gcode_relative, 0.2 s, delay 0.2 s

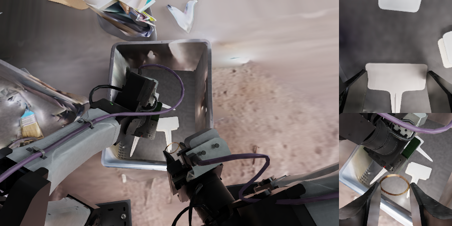R 99 1 264, 90 36 -25, 36 -93 -6, 31. L 236 81 37, 38 -15 -91, -39 -92 -1, 61. Camera -5 24 720, 37 -5 -93, -13 -99 0

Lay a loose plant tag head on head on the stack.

T1 G91 G1 X0.0 Y0.0 Z0.0 A0.0 B0.0 C0.0 S23.9
T2 G91 G1 X3.5 Y-21.9 Z15.7 A-0.5 B-0.2 C5.5 S20.6
